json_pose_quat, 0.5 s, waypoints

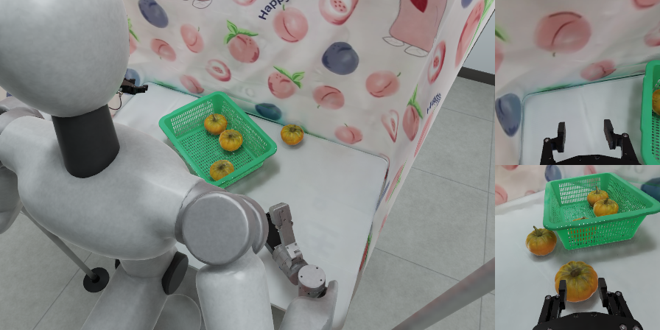R 224 -176 96, 56 78 -29, 80 -59 -5, 41. L 469 353 186, 84 -12 -52, -14 -99 0, 51. Camera -207 -351 960, 54 25 -80, 41 -91 0
{"right": {"position": [0.224, -0.176, 0.096], "rotation": [0.287, -0.724, -0.347, -0.523], "gripper": 0.041}, "left": {"position": [0.469, 0.353, 0.186], "rotation": [0.036, 0.871, -0.061, 0.486], "gripper": 0.051}}

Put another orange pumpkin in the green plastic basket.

{"right": {"position": [0.239, -0.128, 0.072], "rotation": [0.254, -0.741, -0.443, -0.437], "gripper": 0.042}, "left": {"rotation": [0.036, 0.871, -0.061, 0.487]}}
